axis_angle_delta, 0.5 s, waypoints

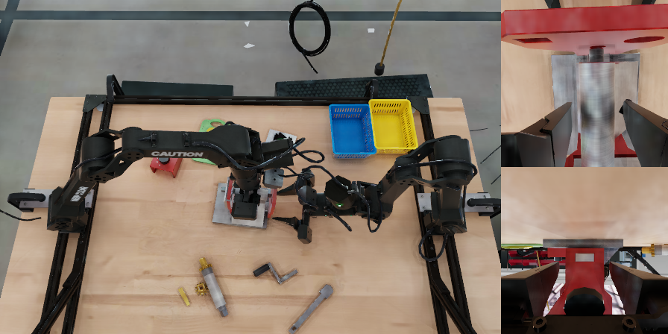R 37 -58 38, 9 92 -39, -99 10 0, 62. L 51 6 96, -3 -14 -99, -99 11 1, 37. Camera -297 2 1028, 41 1 -91, 1 -100 -1

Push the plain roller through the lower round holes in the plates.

right position: 0.0 0.4 -0.6; rotation: 0.98 0.18 0.06 0.7; gripper: 6.3
left position: 0.0 0.0 0.0; rotation: 0.93 0.09 -0.34 0.1; gripper: 3.8
